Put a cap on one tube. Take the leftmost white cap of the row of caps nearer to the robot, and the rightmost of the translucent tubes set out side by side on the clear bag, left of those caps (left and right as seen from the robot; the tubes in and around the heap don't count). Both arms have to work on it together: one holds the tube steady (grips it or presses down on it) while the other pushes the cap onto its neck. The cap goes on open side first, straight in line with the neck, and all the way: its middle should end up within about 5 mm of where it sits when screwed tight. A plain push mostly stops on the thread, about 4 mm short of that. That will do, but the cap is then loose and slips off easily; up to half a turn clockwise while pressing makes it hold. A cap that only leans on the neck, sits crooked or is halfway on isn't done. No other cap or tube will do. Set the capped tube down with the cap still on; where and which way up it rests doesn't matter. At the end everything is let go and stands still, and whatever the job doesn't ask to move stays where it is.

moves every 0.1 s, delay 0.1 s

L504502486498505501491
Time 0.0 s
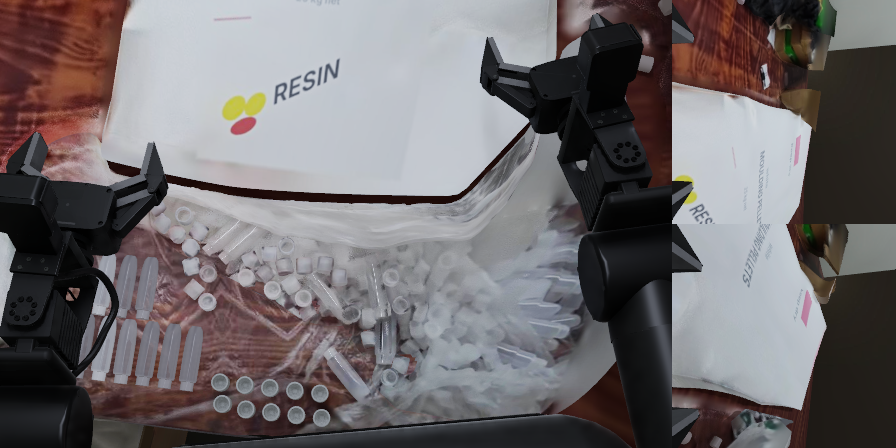C576 R550696357479529593597498523107e571659222 L439691325509524597600498491107e437658187

L508504471497509502491
L512509450495514503477e461478464
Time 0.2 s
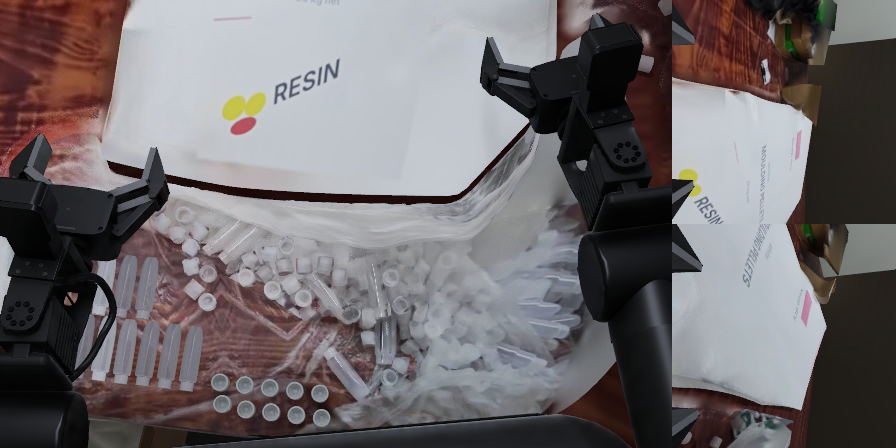C576 R550696357479529593597498523107e571659222 L441691322513525596599499487102e434657184

L515511438493518503482e453470458
L517515431492521505472
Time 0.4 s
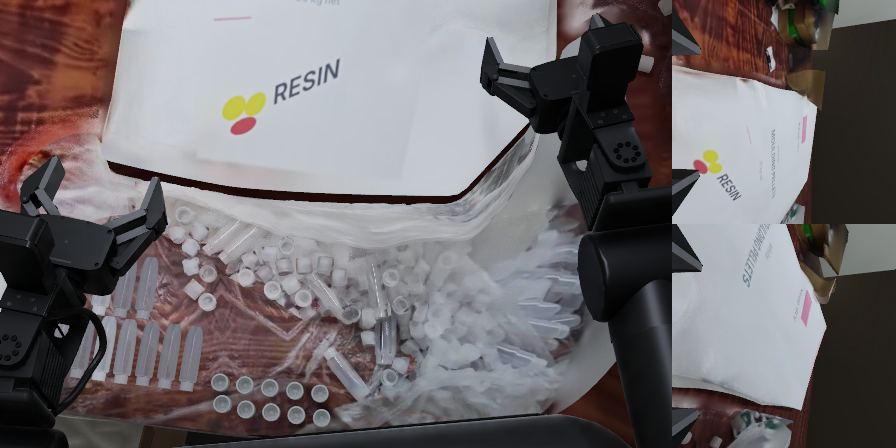C576 R550696357479529593597498523107e571659222 L444691312523528593597499476089e428653177

L518516431493520504481
L516518431493518504474
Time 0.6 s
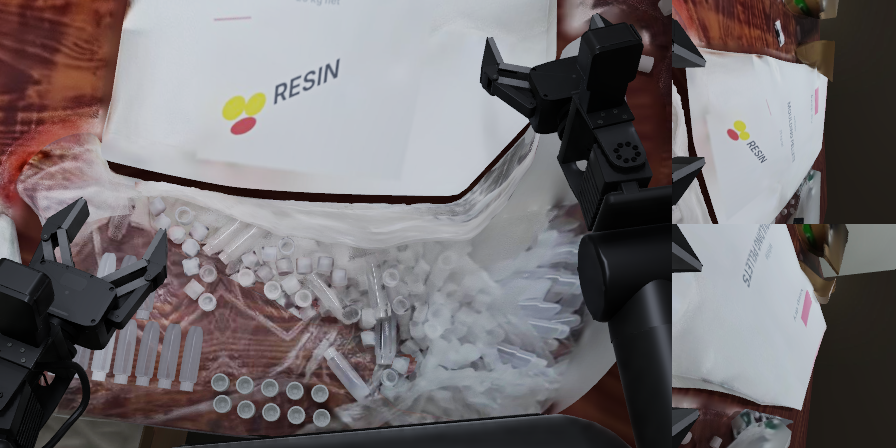C576 R550696357479529593597498523107e571659222 L449694295539534586591501459069e419645168

L515519431493517504483
L515521432493516504477
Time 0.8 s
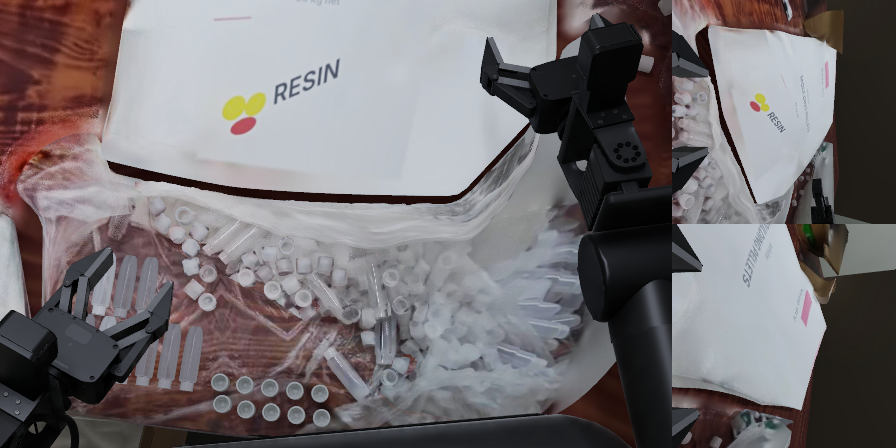C576 R550696357479529593597498523107e571659222 L451697286546537581587501450059e416640164

L515523433493515504485
L516528435494513503483
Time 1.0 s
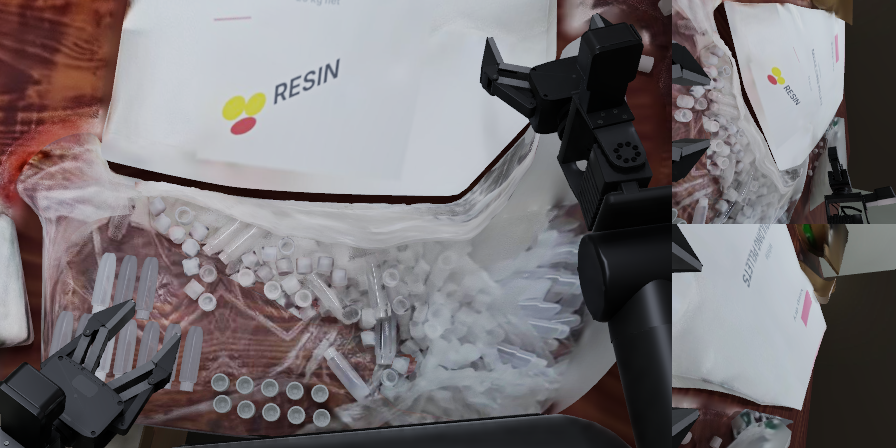C576 R550696357479529593597498523107e571659222 L455700273553542574581502441045e412634159

L516532436495511502489
L512529452496507501492
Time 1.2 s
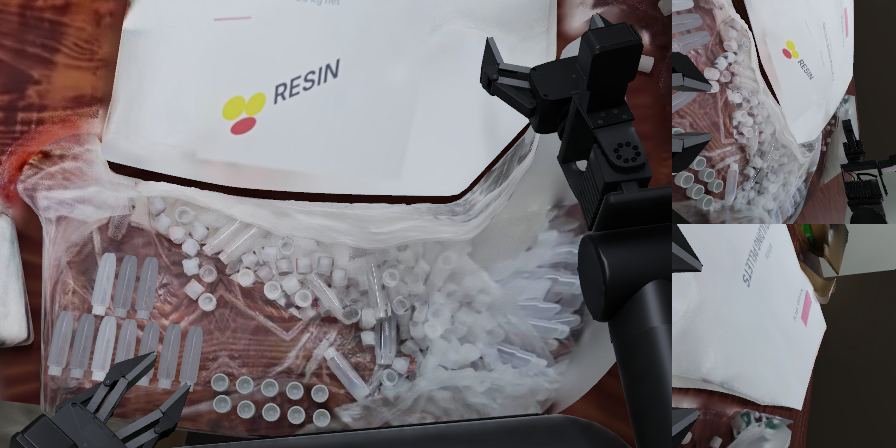C576 R550696357479529593597498523107e571659222 L459707258560545566574502433033e411630156

L507523468497503500500
L503511486
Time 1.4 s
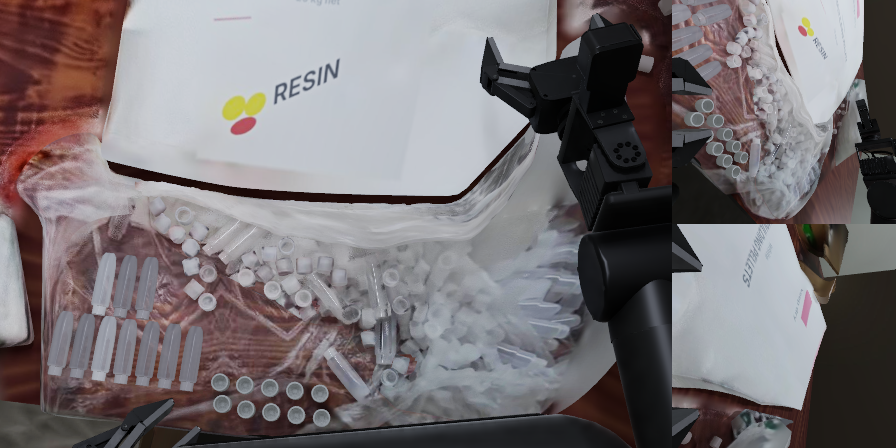C576 R550696357479529593597498523107e571659222 L460711252561547564572501431031e411629155

L501505495
hold
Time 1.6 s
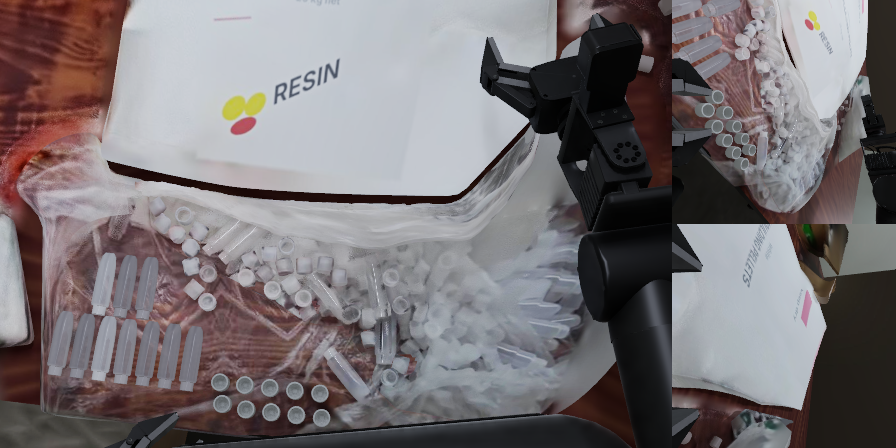C576 R550696357479529593597498523107e571659222 L460713250561547563572500430030e412629155

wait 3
L505512506
L508522510
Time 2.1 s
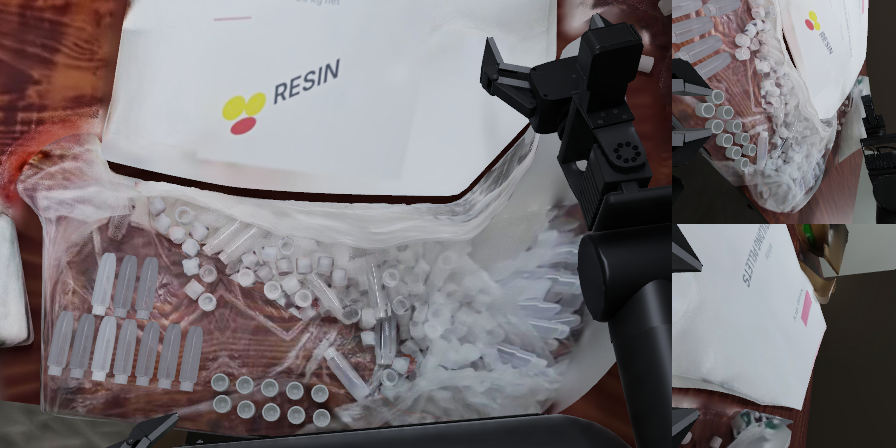C576 R550696357479529593597498523107e571659222 L461714250561547563572500431030e412630156

L509522513
L507517513
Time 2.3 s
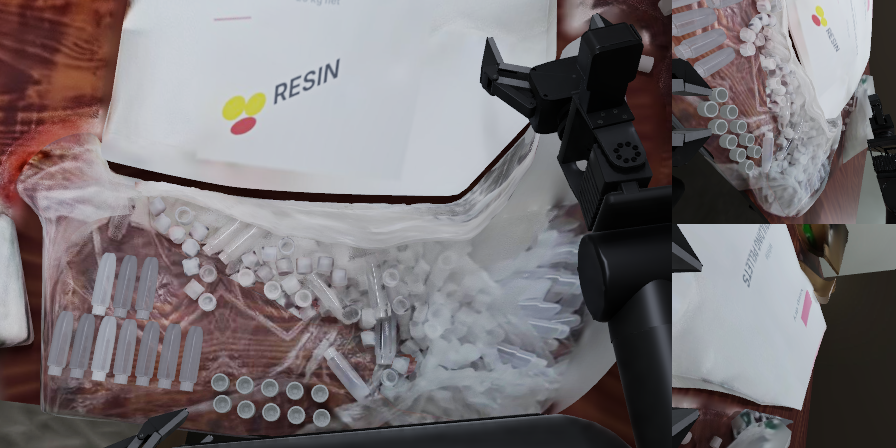C576 R550696357479529593597498523107e571659222 L462718252561547563572500431030e414634158

L508511512
L508507511
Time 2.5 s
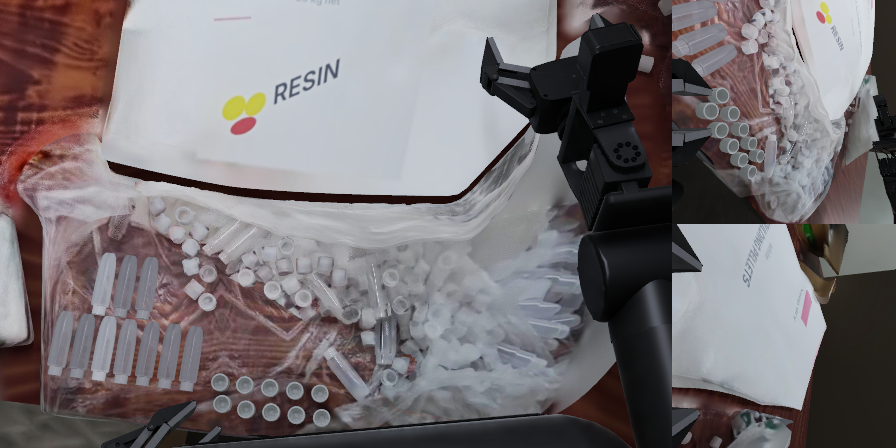C576 R550696357479529593597498523107e571659222 L464722254561547563572500431030e415637160

L508504509
L506503507
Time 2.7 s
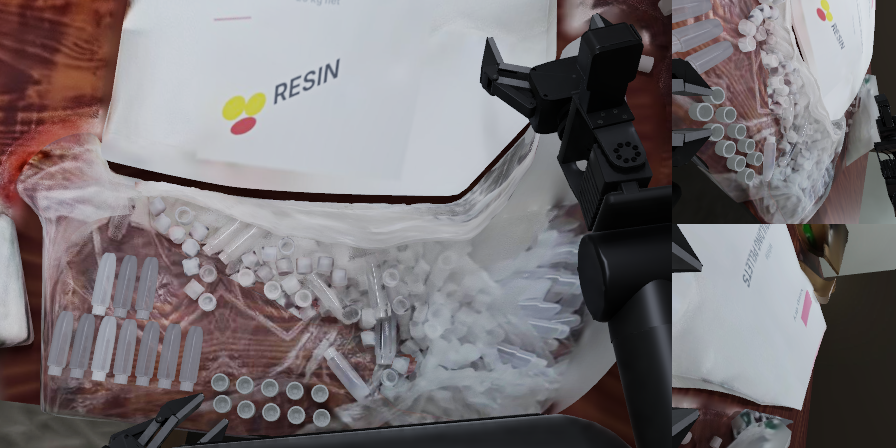C576 R550696357479529593597498523107e571659222 L465723256561547563572500431030e417639161

L503502504
L503501504
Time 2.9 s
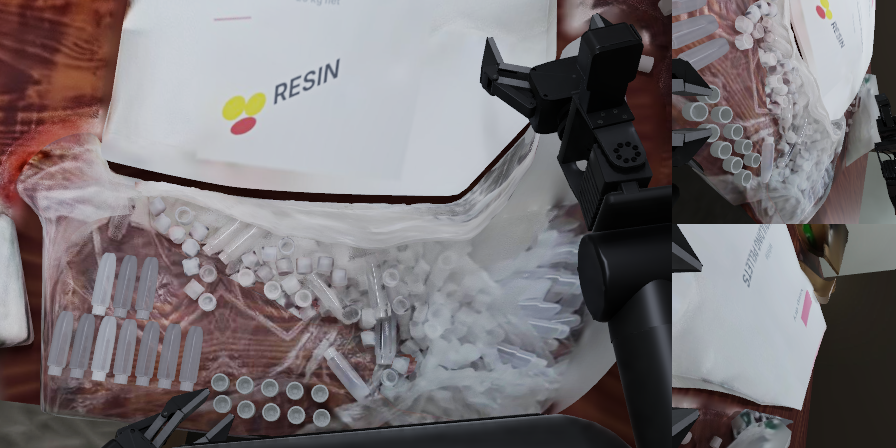C576 R550696357479529593597498523107e571659222 L466723257561547563572500431030e417640162

L504501505
L506500506
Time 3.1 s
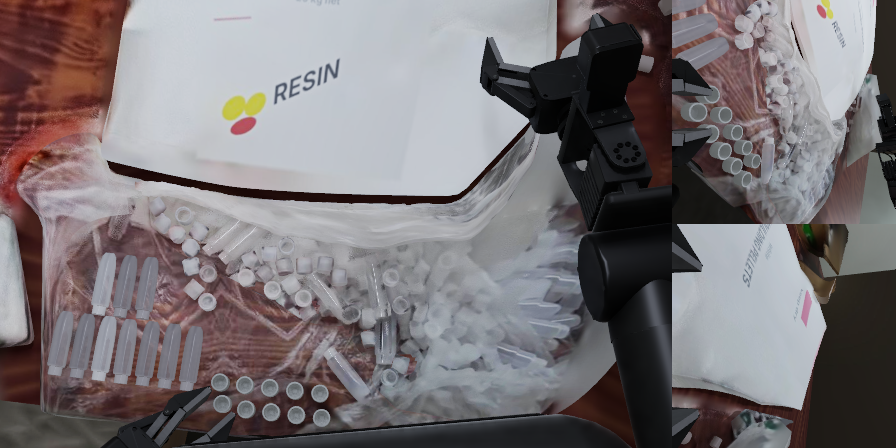C576 R550696357479529593597498523107e571659222 L467724257561547563572500431030e418640162

L504500505
L503499504
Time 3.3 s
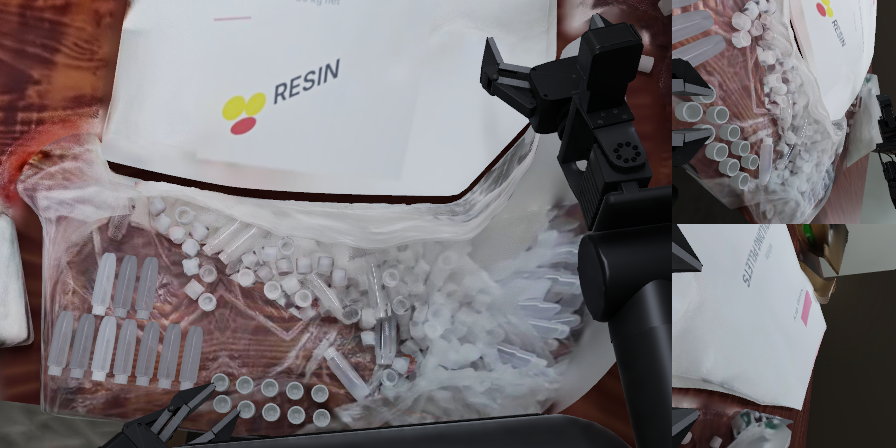C576 R550696357479529593597498523107e571659222 L468724258561547563572500431030e418641163

L502500503
L502499502
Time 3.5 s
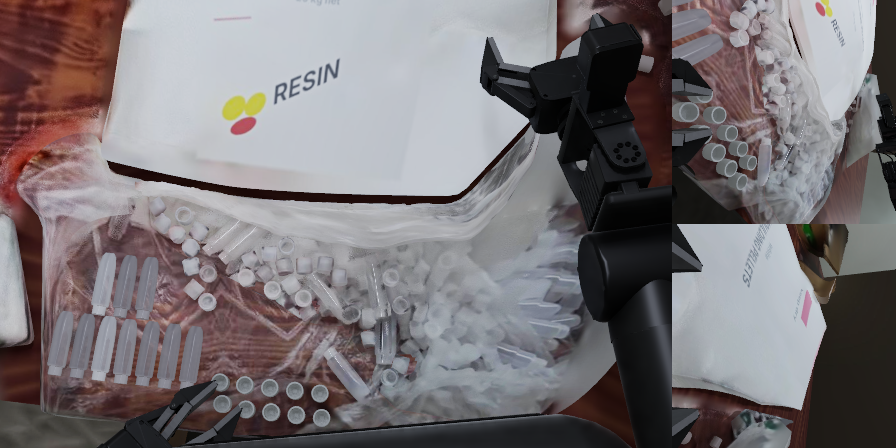C576 R550696357479529593597498523107e571659222 L468724259561547563572500431030e418641163

hold
L500500501500500500479
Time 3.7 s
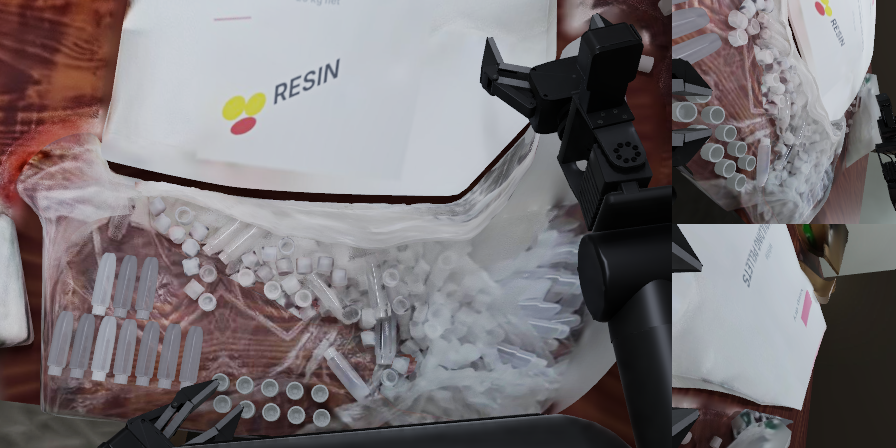C576 R550696357479529593597498523107e571659222 L469724259561547563572500431030e418641163

L500500500500500500479
L500500500500500500486
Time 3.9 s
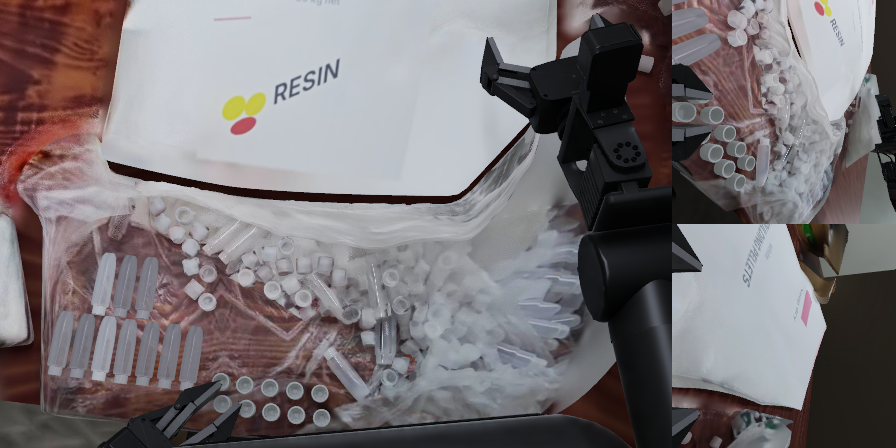C576 R550696357479529593597498523107e571659222 L469724259561547563572500431021e418641163

L500500500500500500492
L500500500500500500492
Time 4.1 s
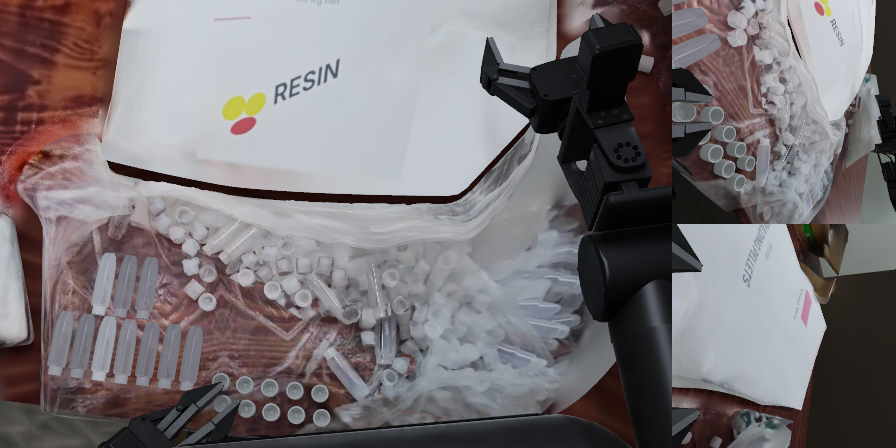C576 R550696357479529593597498523107e571659221 L469724259561547563572500431018e418641163

L500500500500500500492
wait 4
R494498487502496502493 L500486500498500497490
R489497473504491503493 L501473501496499495490
R483499454505486504482e529495467 L503463504492497489490
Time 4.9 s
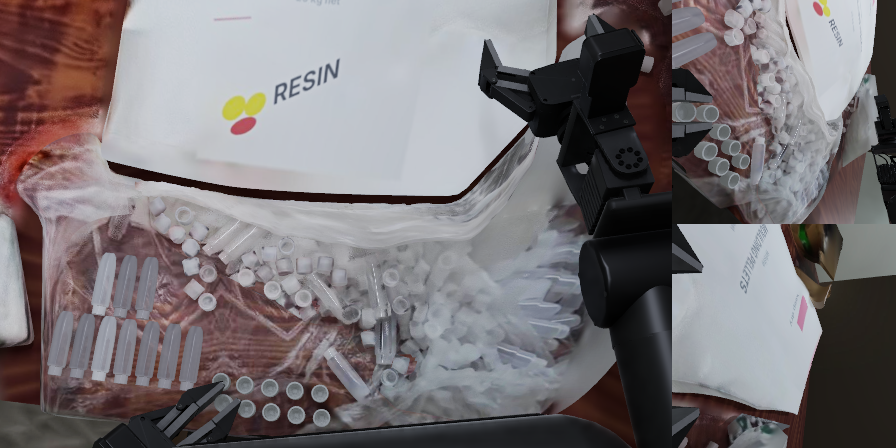C576 R548694353472525593596499529101e574659218 L469719260563546563572495431018e417639162

R478497443506483506486e534491463 L508460506487496482490
R474499437506481505479 L510463510487496480490
